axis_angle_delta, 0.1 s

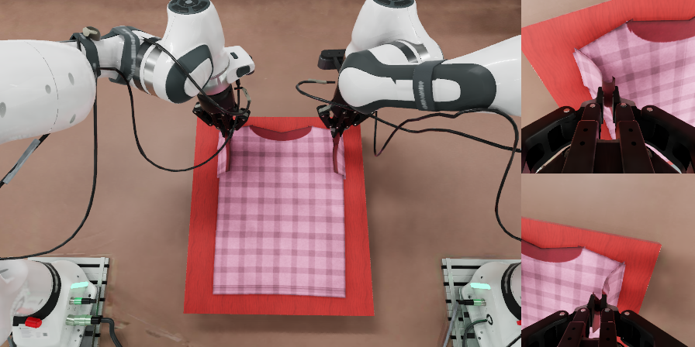R 357 -142 155, -23 12 -97, 14 -98 -15, 12. L 358 117 154, -20 -10 -98, -26 -96 15, 11. Camera -48 24 1033, 32 2 -95, 0 -100 -2

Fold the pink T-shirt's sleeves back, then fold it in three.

right position: 0.5 2.5 -1.9; rotation: -0.89 0.46 0.03 4.5; gripper: 0.0
left position: 0.8 -2.8 -2.0; rotation: 0.81 0.58 0.12 5.6; gripper: 0.0
